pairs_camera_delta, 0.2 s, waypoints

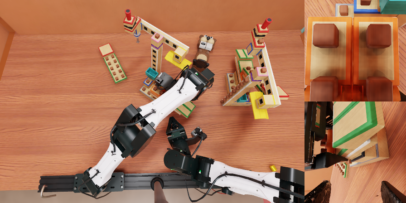R 85 87 701, -18 -76 62, 28 57 77, 49. L 60 -27 755, -38 2 92, 60 -75 26, 63. Camera 796, 0 -34 -94

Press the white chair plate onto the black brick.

R: position x=+1 y=+0 z=+0 rotation rx=+0.0 ry=-0.2 rz=+0.0 grip=+1 | L: position x=-1 y=+0 z=-4 rotation rx=+0.0 ry=-0.3 rz=+0.2 grip=-40
